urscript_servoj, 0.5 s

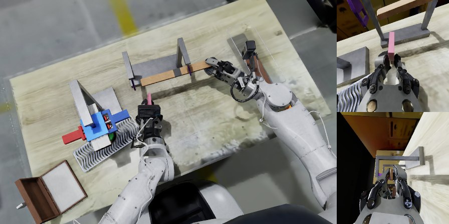R joints 98 53 -96 -79 34 -14 33, 518 -292 140, 85 53 -3, 0 -6 -100, 8. L joints 61 -87 -24 -68 68 42 -2, 493 -55 48, 93 -25 -25, -30 -94 -18, 8. Camera 219 -15 908, 24 -11 -96, -40 -91 0
servoj([1.7040, 0.9177, -1.6827, -1.3793, 0.5930, -0.2437, 0.5796]) # right
rq_move(238) # right
servoj([1.0635, -1.5116, -0.4134, -1.1834, 1.1805, 0.7265, -0.0264]) # left
rq_move(239) # left

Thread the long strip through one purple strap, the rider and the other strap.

rq_move(255) # right
servoj([1.0566, -1.6533, -0.5808, -1.0504, 1.0537, 0.7197, 0.0536]) # left
rq_move(255) # left
